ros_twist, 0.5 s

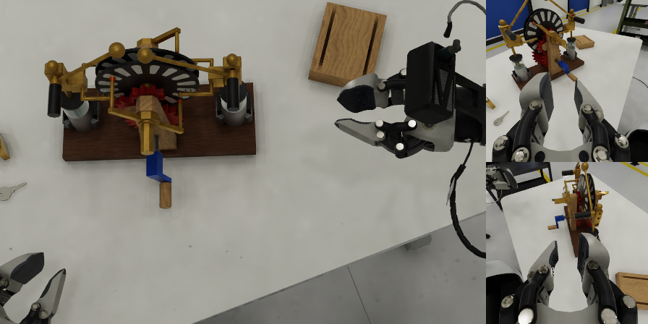R 443 -139 239, 40 89 -24, 91 -41 -1, 25. L 388 221 164, 61 -79 1, -79 -61 -1, 28. Camera 204 50 925, 30 -9 -95, -29 -96 0

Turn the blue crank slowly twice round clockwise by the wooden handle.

right_twist: {linear: {x: 0.000, y: 0.000, z: 0.000}, angular: {x: 0.00, y: 0.00, z: 0.00}}
right_gripper: {position: 0.025}
left_twist: {linear: {x: -0.002, y: 0.013, z: 0.007}, angular: {x: -0.05, y: 0.00, z: -0.08}}
left_gripper: {position: 0.029}
